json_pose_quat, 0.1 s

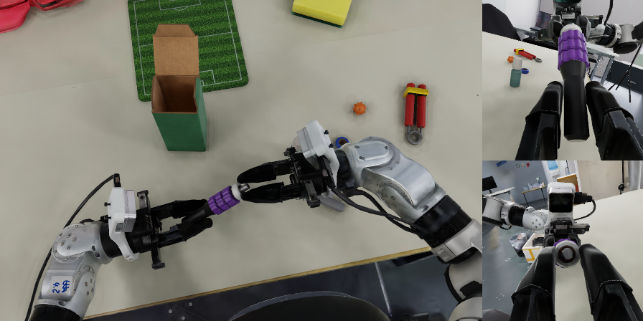R 260 -12 138, -1 100 3, 97 1 -23, 21. L 248 56 101, 6 -99 13, -97 -3 24, 16. Camera 103 28 672, 34 -7 -94, -20 -98 0
{"right": {"position": [0.260, -0.012, 0.138], "rotation": [0.566, -0.545, -0.432, -0.443], "gripper": 0.021}, "left": {"position": [0.248, 0.056, 0.101], "rotation": [0.579, 0.532, -0.388, 0.481], "gripper": 0.016}}

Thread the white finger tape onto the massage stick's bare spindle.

{"right": {"position": [0.259, -0.010, 0.138], "rotation": [0.567, -0.542, -0.434, -0.443], "gripper": 0.000}, "left": {"position": [0.248, 0.056, 0.100], "rotation": [0.579, 0.532, -0.388, 0.480], "gripper": 0.000}}
